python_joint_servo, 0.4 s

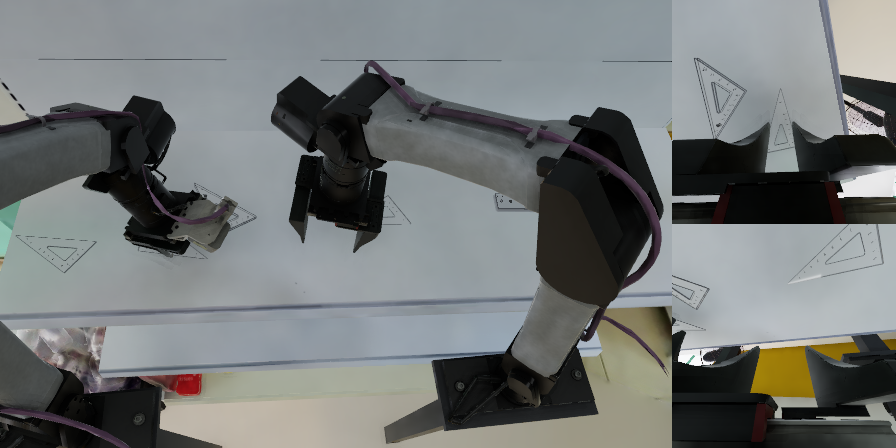R joints 45 105 81 -62 0 59, 218 -54 87, 5 5 -100, -25 -97 -6, 74. L joints -20 100 61 -55 22 96, 254 185 27, -19 -33 -93, -90 44 3, 35. Camera -82 3 713, 45 -9 -89, -10 -99 5
right.servo_j([0.778, 1.830, 1.413, -1.085, 0.003, 1.026])
right.gripper.move(0.074)
left.servo_j([-0.348, 1.746, 1.067, -0.960, 0.385, 1.684])
left.gripper.move(0.035)

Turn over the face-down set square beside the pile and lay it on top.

right.servo_j([0.877, 1.574, 1.140, -0.666, 0.154, 1.242])
right.gripper.move(0.079)
left.servo_j([-0.295, 1.730, 1.224, -1.112, 0.535, 1.414])
left.gripper.move(0.030)
